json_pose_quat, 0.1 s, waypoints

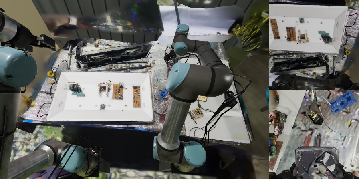R 683 -320 143, 1 0 -100, -15 99 0, 79. L 369 361 593, 49 -2 -87, -1 100 -2, 88. Camera -93 6 1002, 53 -2 -85, -4 -100 0
{"right": {"position": [0.683, -0.320, 0.143], "rotation": [0.006, -0.074, 0.997, 0.001], "gripper": 0.079}, "left": {"position": [0.369, 0.361, 0.593], "rotation": [0.254, -0.005, 0.967, -0.010], "gripper": 0.088}}

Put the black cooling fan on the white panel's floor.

{"right": {"position": [0.707, -0.201, 0.143], "rotation": [0.004, -0.093, 0.996, 0.003], "gripper": 0.039}, "left": {"position": [0.368, 0.361, 0.592]}}
